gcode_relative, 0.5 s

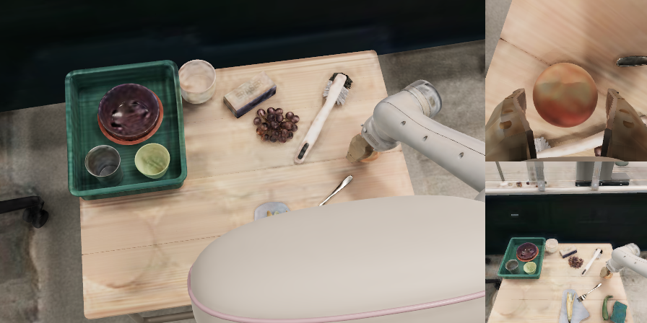R 576 -306 41, 16 9 -98, -47 88 0, 100. Camera 54 110 1362, 38 -8 -92, -20 -98 0

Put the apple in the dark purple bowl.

G91 G1 X-0.3 Y-0.1 Z-0.9 A0.0 B0.0 C0.0 S60.6
